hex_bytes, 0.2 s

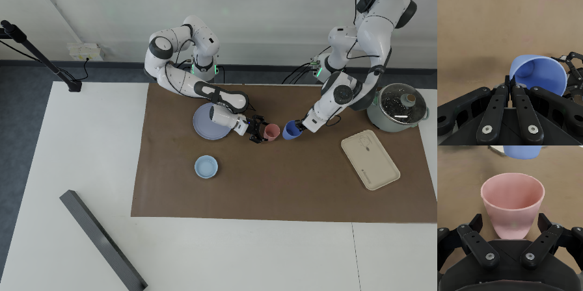R 269 1248 464, 89 43 -15, -17 1 -99, 87. L 397 1092 426, -10 100 2, -99 -9 -5, 4. Camera 1300, 0 95 30, 100 0 0

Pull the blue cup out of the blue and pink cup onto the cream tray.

8327FE6A48008008000008716DA810800800800FFF
